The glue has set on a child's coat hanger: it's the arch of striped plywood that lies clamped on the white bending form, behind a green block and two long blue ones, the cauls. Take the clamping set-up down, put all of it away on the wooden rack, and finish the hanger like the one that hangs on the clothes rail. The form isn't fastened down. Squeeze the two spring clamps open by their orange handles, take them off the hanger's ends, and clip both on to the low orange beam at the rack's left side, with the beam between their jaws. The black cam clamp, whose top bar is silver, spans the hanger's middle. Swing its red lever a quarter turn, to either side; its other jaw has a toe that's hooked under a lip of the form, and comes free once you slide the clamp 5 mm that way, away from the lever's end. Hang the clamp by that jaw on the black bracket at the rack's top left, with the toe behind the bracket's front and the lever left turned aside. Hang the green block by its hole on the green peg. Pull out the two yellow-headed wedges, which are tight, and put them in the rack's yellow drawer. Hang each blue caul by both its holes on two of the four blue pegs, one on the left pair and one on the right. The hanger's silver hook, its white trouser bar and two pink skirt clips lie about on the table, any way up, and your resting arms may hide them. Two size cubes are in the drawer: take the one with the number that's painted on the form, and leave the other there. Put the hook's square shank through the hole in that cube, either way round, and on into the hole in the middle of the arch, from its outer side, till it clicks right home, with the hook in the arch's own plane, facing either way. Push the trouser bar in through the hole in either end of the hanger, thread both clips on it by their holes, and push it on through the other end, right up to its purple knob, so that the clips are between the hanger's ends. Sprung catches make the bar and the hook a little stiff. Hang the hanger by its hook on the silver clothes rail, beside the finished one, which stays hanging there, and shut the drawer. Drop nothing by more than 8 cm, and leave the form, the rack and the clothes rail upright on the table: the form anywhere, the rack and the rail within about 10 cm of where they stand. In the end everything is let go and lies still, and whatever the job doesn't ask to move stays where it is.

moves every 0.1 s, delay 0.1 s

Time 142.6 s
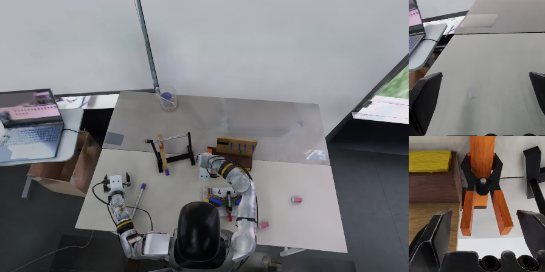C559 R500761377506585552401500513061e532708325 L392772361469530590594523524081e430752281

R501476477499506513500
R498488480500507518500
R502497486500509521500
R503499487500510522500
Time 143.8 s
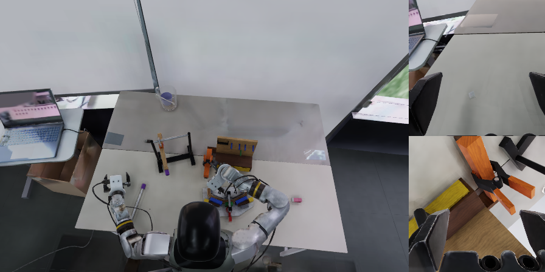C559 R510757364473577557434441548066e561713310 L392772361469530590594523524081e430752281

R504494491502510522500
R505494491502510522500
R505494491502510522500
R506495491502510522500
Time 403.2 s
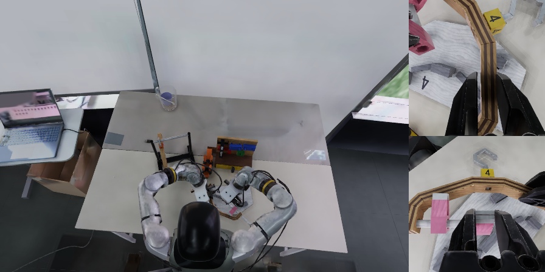C559 R517761324460585466428494569016e562703308 L503770331545582465412535469014e448713326

R506502492
R506502493
R506502492
R506502492
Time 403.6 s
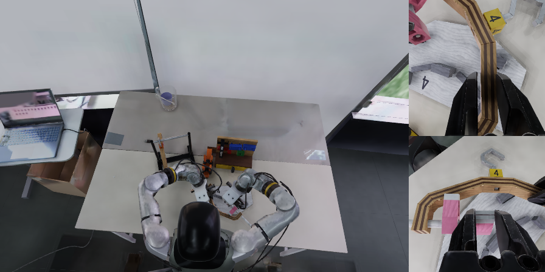C559 R519761322461585466428494569016e564702306 L503770331545582465412535469014e448713326

R504502493
R502502496
R500502497
R500501498
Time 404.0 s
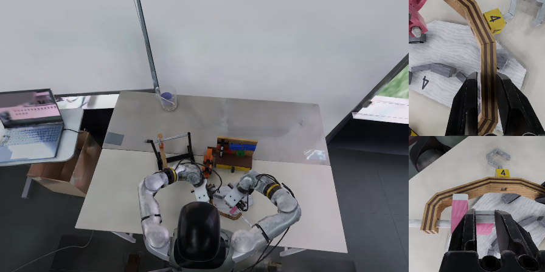C559 R520761321461585466427494568016e565702305 L503770331545582465412535469014e448713326

R500501498
R500501498
R500501498
hold
hold
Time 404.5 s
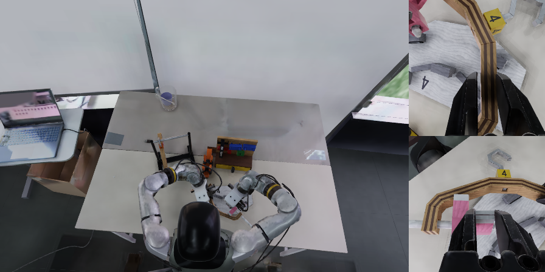C559 R520761321461585465427494568016e565702304 L503770331545582465412535469014e448713326

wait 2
R502500497
R505501494
R504501495
R502501498
R500500500501500500514
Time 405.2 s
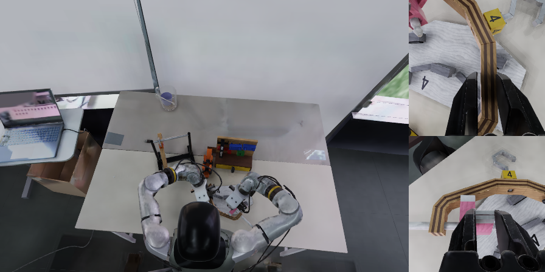C559 R521761319460585465427494569016e565702303 L503770331545582465412535469014e448713326

R500500500501500500514
R501500500501500500511
hold
hold
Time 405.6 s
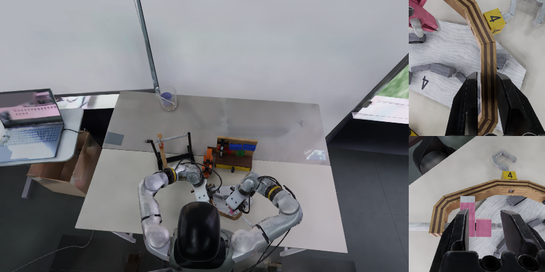C559 R521761319460585466427494568028e566702303 L503770331545582465412535469014e448713326

hold
hold
hold
hold
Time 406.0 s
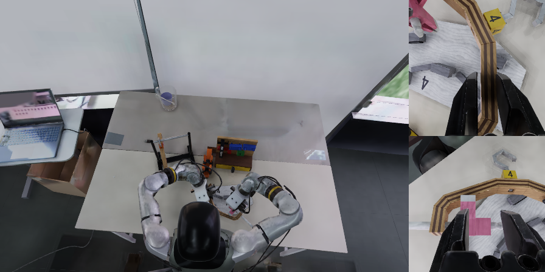C559 R521761319460585466427494568028e566702303 L503770331545582465412535469014e448713326

hold
hold
R505488505
R511476510
R511475511507500507500
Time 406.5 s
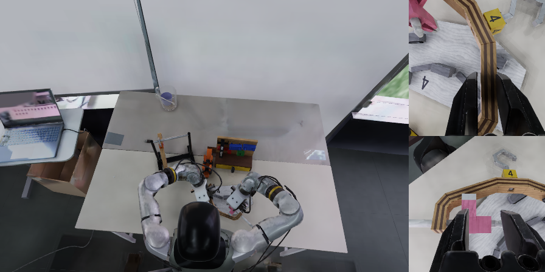C559 R523758320461586466427494568028e566701301 L503770331545582465412535469014e448712326

R508481508513500512500
R505490504515498513500 L485499500500499500490
R502495503515497511500 L470498501500497500490
R501497502513498510500 L463498499499497501490
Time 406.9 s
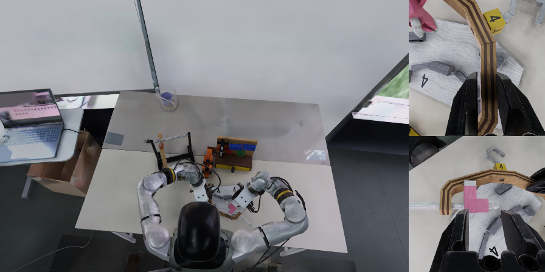C559 R526754322450584479429474566028e569700296 L499769333547582467413536466014e444711325

R502497502513498510500 L463497494498497501490
R501497502514498510500 L462496493498496501490
R502497502513498509500 L462496493499495500490
R502497502513498509514 L464494491499493500490
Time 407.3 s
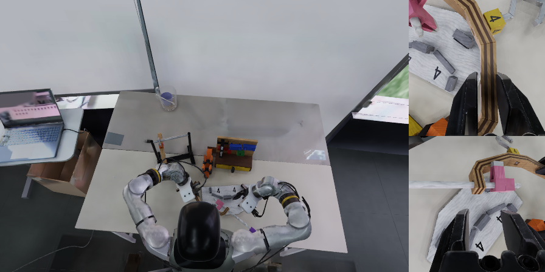C559 R527753323440580492433456559028e570700292 L485766333549582471416535459014e433708319

R502498502513499510514 L464492490498491500490
R503498502513499509508 L465491490498491500490
R503497502513499509500 L466490491498490500490
R503497502513498510500 L465489491498489500490
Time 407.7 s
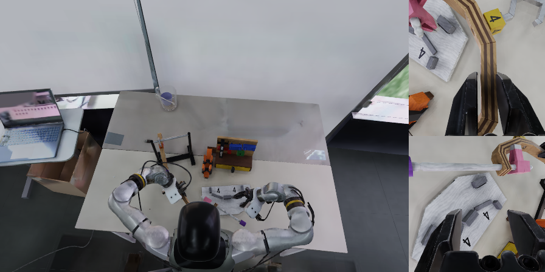C559 R528752324432573504438439550042e571701288 L471763332552582478422536448014e424705310

R504498502513499509500 L467489491498489500490e481498471
R504498502513499509500 L467489490497489499490e484499471
R504497502513499509500 L467487492498489499490
R503498501513498509500 L468486494499490499490
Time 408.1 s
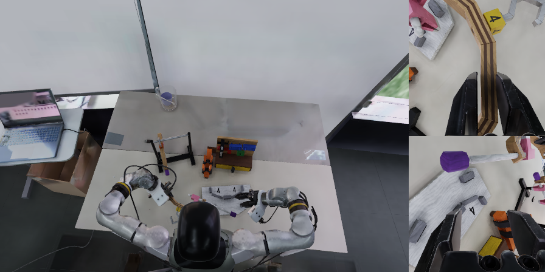C559 R529751324422561515447424537042e572701286 L456757329555582486432535435014e417703299

R504498501513499509500 L466488494499488499490
R505498502514499509500 L465488493499487499490
R504498502513499508500 L467490492498487499490
R504498502515499510500 L486489491497487499490
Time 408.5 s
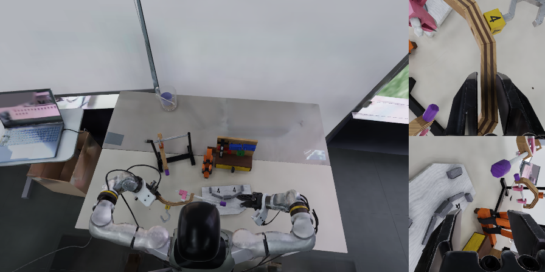C559 R530750324416550522455414526042e572701284 L445753329557582495442536427014e415701290

R505497502517499512500 L504488489497485499490
R506497501519499513500 L509493491497489499490
R506497501519499513500 L507499494497496499490
R504497501520499513500 L503502498
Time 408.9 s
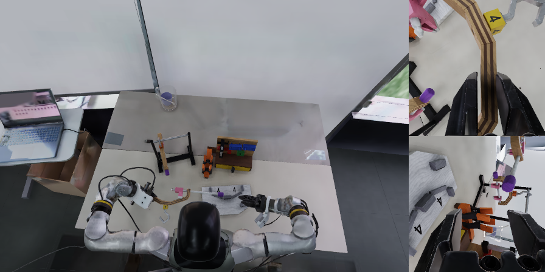C559 R531748325410531530470405506042e572702284 L446749326558581501452536420014e414699284

R502497501520499513500 L501502499
R497497501520499513500 L500502499
R494498501519499514500 L500502499
R489498501515500511500 L500502499
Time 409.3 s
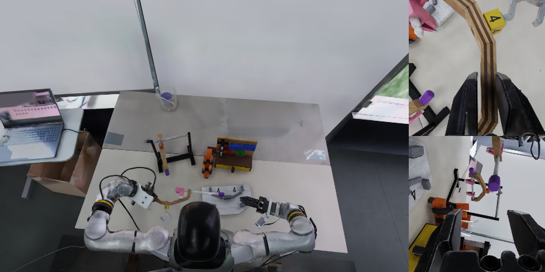C559 R530747325406507533486402483042e573705285 L446749326558581501452535419014e414699284

R487499501511500507500
R487499501507501505500
R488500501505501504500
R491501501503501503500
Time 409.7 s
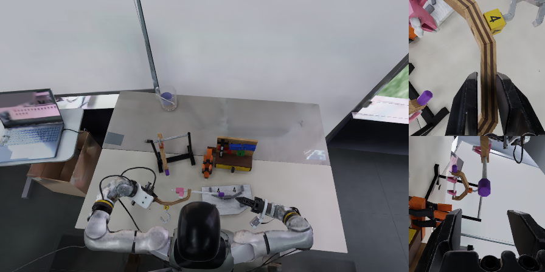C559 R526746326406496533494404471042e573708287 L446750326558581500452535419014e414699284

R492501500503501502500
R492501500502501502500
R492501500502501502500
R493501500502501503500
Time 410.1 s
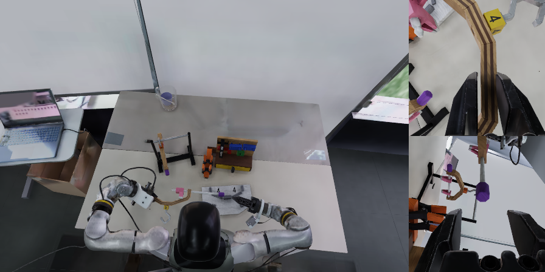C559 R523746326406493532496406467042e573710287 L446750326558581500453535419014e414699284

R496501500e501507497
hold
hold
R499499501
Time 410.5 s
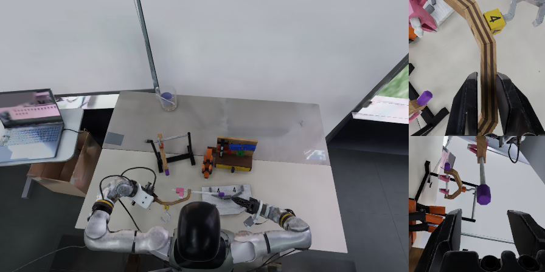C559 R522746326406490534498406466042e573711287 L446750326559581500453535419014e414699284

hold
R500502499
R500502499
hold
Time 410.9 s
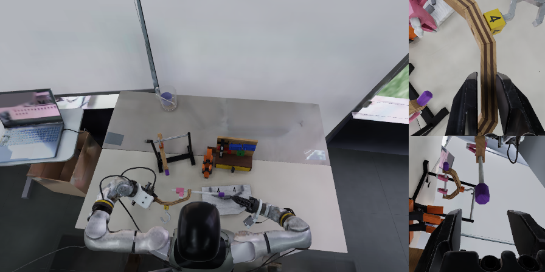C559 R522746326406490533498406466042e573711287 L446750326559581500453535419014e414699284

hold
hold
hold
R491499500501500501500
R483500500502500502500
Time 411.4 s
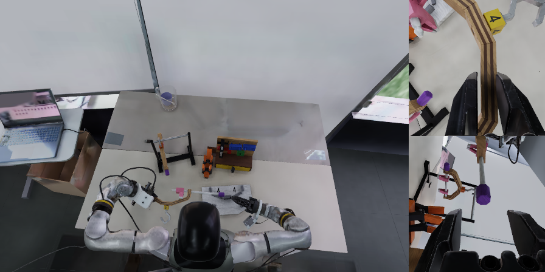C559 R521747326406491533497406466042e573712287 L446750326559581500453535419014e414699284

R484499500502500503500
R487498502
R488498503
R488497503
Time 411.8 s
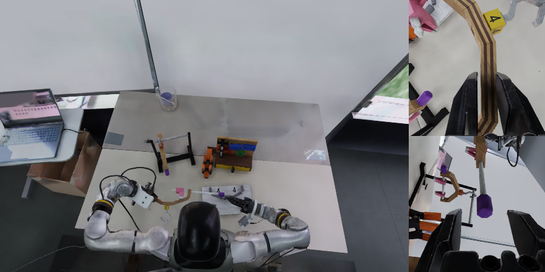C559 R516747326406489533499406465042e573714288 L446750326559581500453535419014e414699284

R492497503
R493497503
R492497504
R491496504
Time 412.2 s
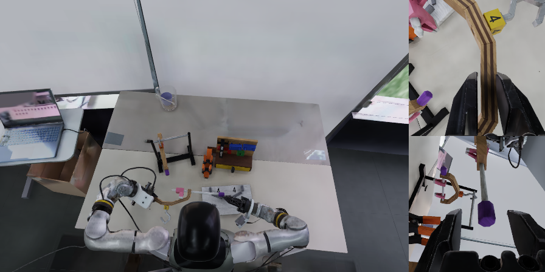C559 R513747327406489533499406465042e572715289 L446750326559581500453535419014e414699284

R492496504
R493496503
R495497503
R497497502
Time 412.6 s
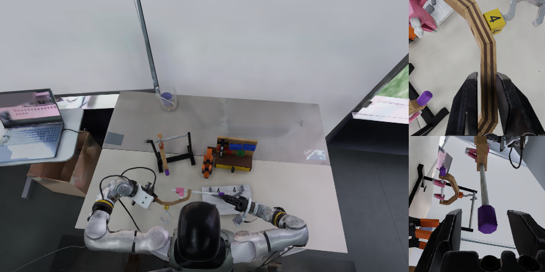C559 R511746328406489533499406465042e572715290 L446750326558581500453535419014e414699284

R499497501
R499497501
R499497501
R500497501
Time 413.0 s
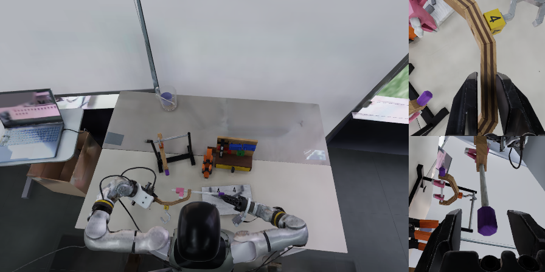C559 R510746328406488533499406465042e572715290 L446750326558581500453535419014e414699284

R500498501
hold
R500499500501500501460
R500499500501500501460
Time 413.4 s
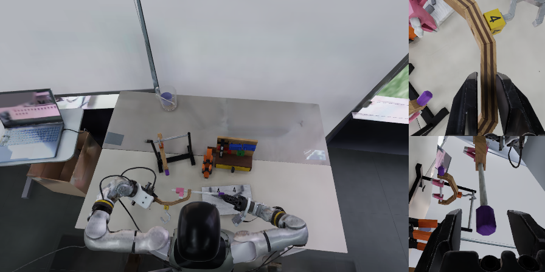C559 R510746328406488533500406465028e572715290 L446750326558581500452535419014e414699284

R500500500501500500473
R500500500500500500485
R500500500500500500485
R500501500500500500485
R495499499499500498490
R490497499499500496490
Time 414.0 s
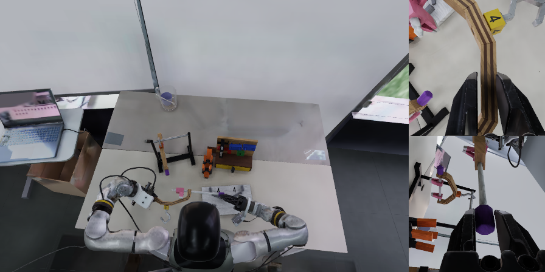C559 R510746329407488533499407464017e572715290 L446750326558581500453534419014e414699284

R484496499499500496490
R482496500499500497490
R479497501
R476498501
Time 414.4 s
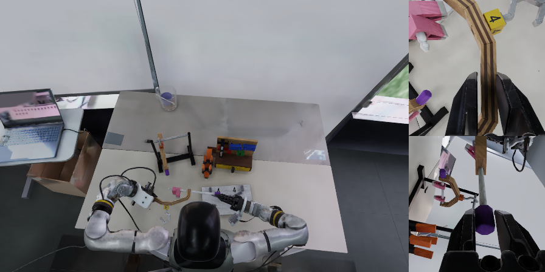C559 R504745329406493534495406465017e572715291 L446750326558581500453534419014e414700284

R484499501
R486498501
R486498501
R484499501
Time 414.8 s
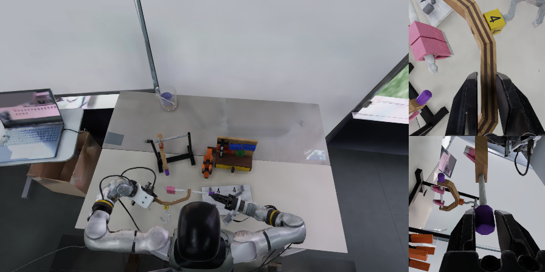C559 R499745329406493534495406466017e571717293 L446750326558581500453534419014e414700284

R489499501
R491498500
R491498500
R490498500
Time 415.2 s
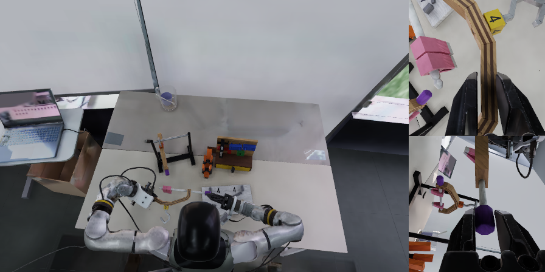C559 R496745329406493534495406466017e570719294 L446750326558581500453534419014e414700284

R490498500
R490498500
R491498500
R494498500
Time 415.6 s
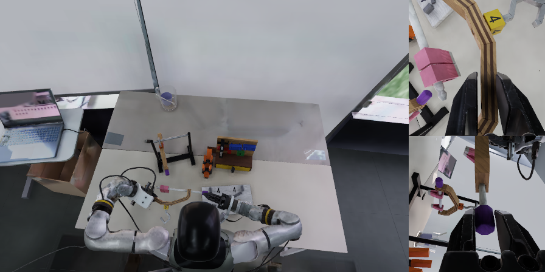C559 R493745330406493534495406466017e570721295 L446750326558581500453534419014e414699284

R497498499
R498498499
R498498499
R498498499
R498498499
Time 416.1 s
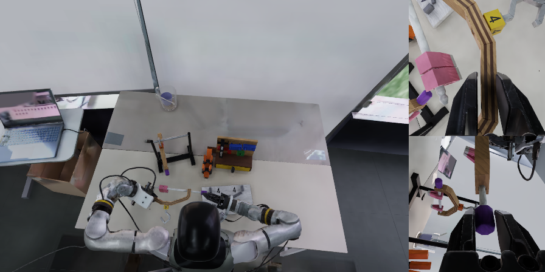C559 R492745330406493534494406466017e569721296 L446750326558581500453534419014e414699284

R498499499
hold
hold
hold
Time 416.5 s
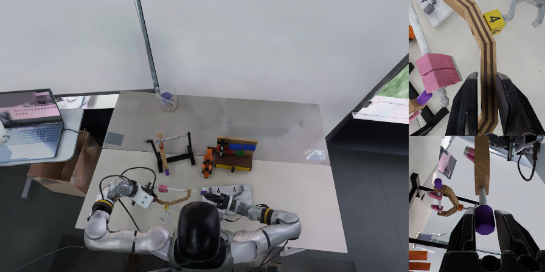C559 R492745330406493534495406466017e569722296 L446750326558581500453534419014e414699284

hold
R497500501500498501490
R495500502
R494501502
R494501502
R493501502
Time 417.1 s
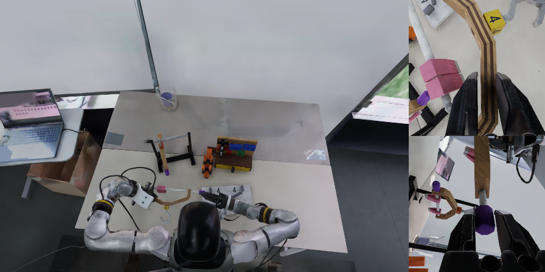C559 R490745330406492532496406465017e568723297 L446750326558581500452534419014e414699284

R493501502
R496500502
R498500502
R500500501
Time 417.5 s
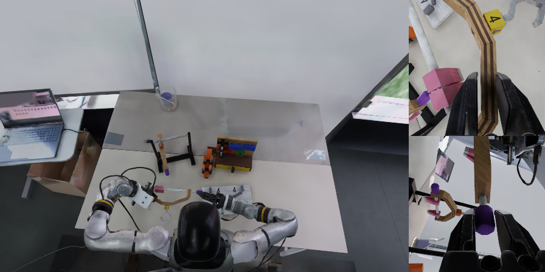C559 R488745330406492532496406465017e568724299 L446750326558581500453534419014e414699284

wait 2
R498500501
R495500501
R491501501
R490500501
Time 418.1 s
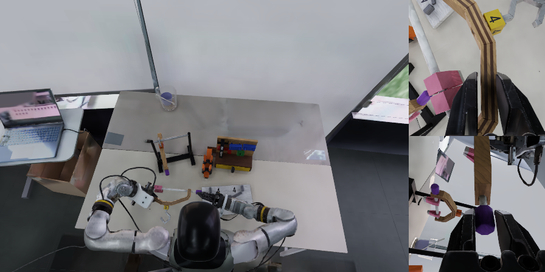C559 R486745331406492532496406466017e567725299 L446750326558581500453534419014e414699284

R490500501
R491500501
R493500501
R493500501
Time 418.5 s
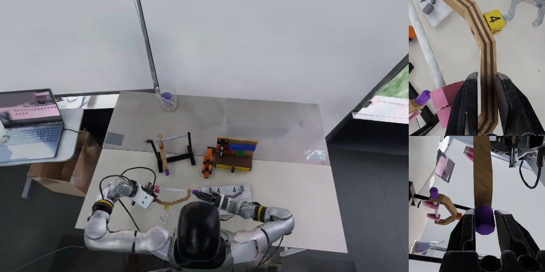C559 R483745331406492533496406466017e565727301 L446750326558581500453534419014e414699284

R492500501
R492500501
R495500501
R497500500
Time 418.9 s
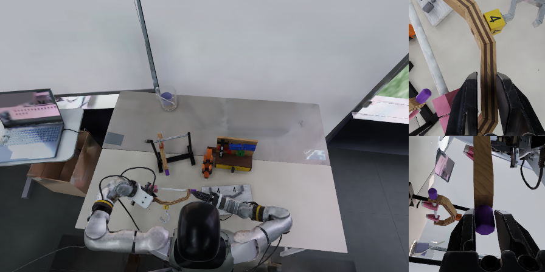C559 R481745332406492533496406466017e564728302 L445750326558582501453534418014e414699284

R498500499
R498500499 L502499499
R497500499 L502499499
R497500499 L502499499
R498500499 L502499499
R498500499 L502499499
R498500499500498500525 L502499500
R498500499500498500525 L502499500
R499501500500499500519 L502500500
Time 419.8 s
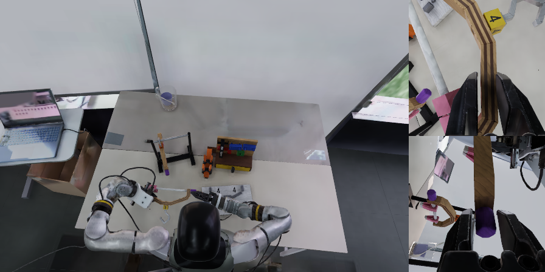C559 R480745331405492531497406466039e564728302 L446750326559581500452535419014e414699284

R501502502
R501501501
hold
hold
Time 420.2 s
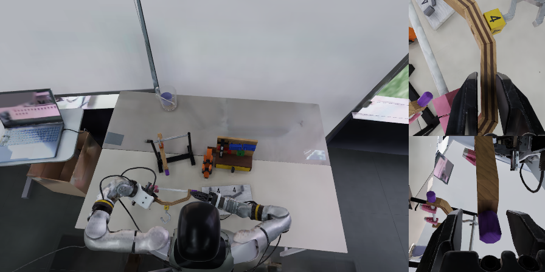C559 R480745331405492531497406466041e563729303 L446750326559581500452535419014e414700284

R491503494
R483505489
R485505489
R487505490501501500500
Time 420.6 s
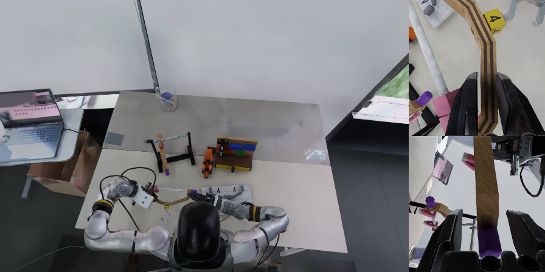C559 R476746329406491532497406466041e561732303 L446750326559581500453535419014e414700284

R488505490
R487504489
R490504491
R492502493
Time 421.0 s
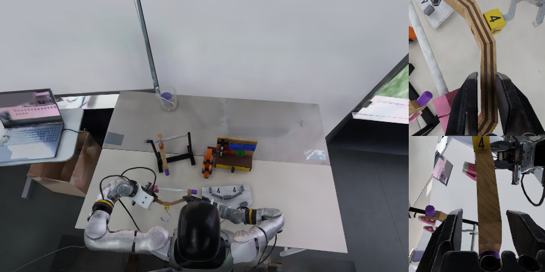C559 R472747326406491533497406465041e559735303 L446750326559581500452535419014e414700284

R493502494
R493502493
R493503492500499501500
R493503493
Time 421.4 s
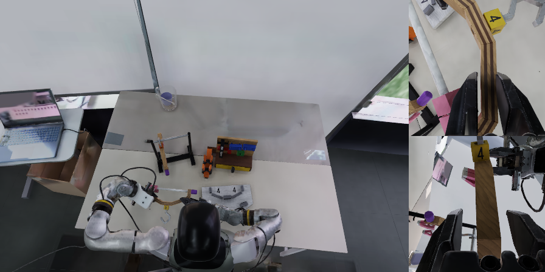C559 R470748325406490533498406465041e557738303 L446750326558581500452534419014e414700284

R493503493
R495503495
R498502496
R499502497
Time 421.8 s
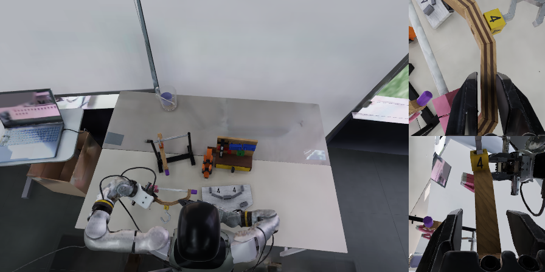C559 R468748324406490533498406465041e556739303 L446750326558581500452534419014e414700284

R499501497
R499501497
R499501497
R499501497
R499500498
hold
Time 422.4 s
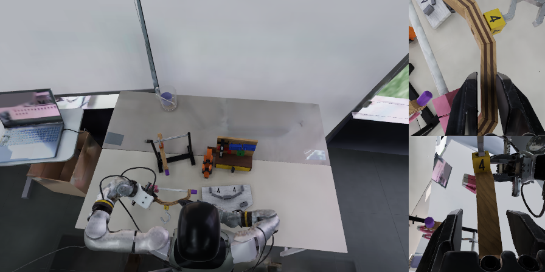C559 R468749324406490532498406465041e556739303 L446750326558581500452534419014e414700284

hold
hold
R500499499500500500486
R500498499500500500486
R500498499500500500466
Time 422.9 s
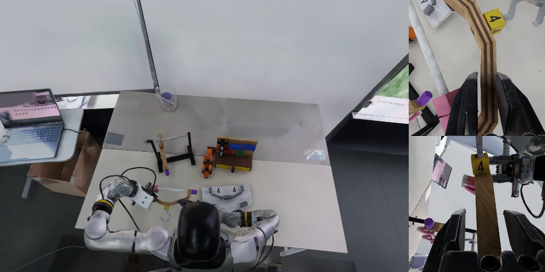C559 R468748323406490532498406465028e556739303 L446750326558581500452534419014e414700284

R500499500500501500473
R500498499501500501484
R501498500501500501484
R500498500501500501484
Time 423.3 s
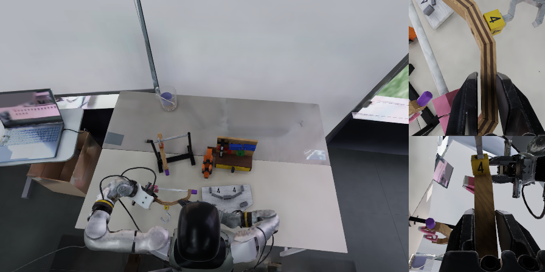C559 R468749323406491533497406465018e556739303 L446750326559581500452535419014e414700284

R500498500
R500498500
R500498500
R500498500
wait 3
L499500500500500500519
L499500500500500500519
L500500499500500500514
R500503501
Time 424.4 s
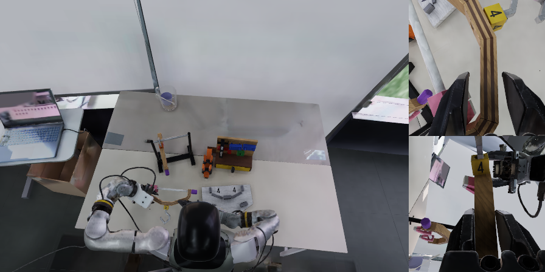C559 R468747323406489532499407464018e556739303 L446750326558581501453535419031e414699284

R500502501
hold
hold
hold
